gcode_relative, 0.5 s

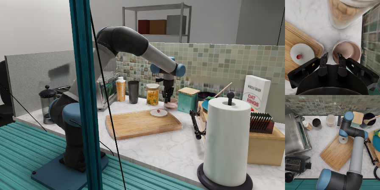R 733 -90 73, 0 1 -100, 99 -13 0, 34. Camera -510 -578 527, 83 46 -30, 49 -87 0

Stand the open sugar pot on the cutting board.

G91 G1 X0.5 Y-0.3 Z-17.4 A0.0 B0.0 C0.0 S30.3
